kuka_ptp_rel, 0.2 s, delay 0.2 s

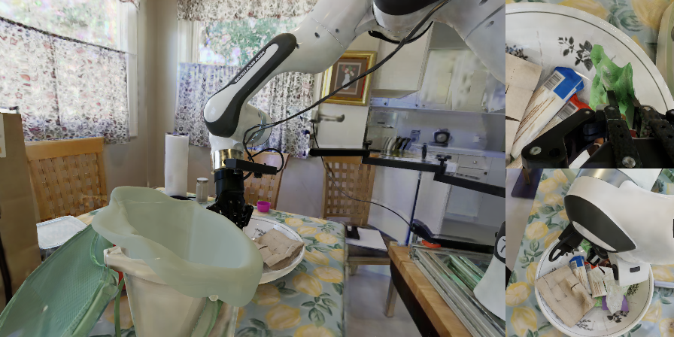R joints -26 41 8 -102 17 118 6, 536 -100 106, -26 45 -85, 63 75 20, 15. Camera 419 466 408, 15 -97 -21, -98 -17 8

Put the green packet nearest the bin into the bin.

PTP_REL {A1 -0.05, A2 -0.04, A3 0.02, A4 -0.22, A5 0.17, A6 0.40, A7 0.03}
GRIP(0.3)
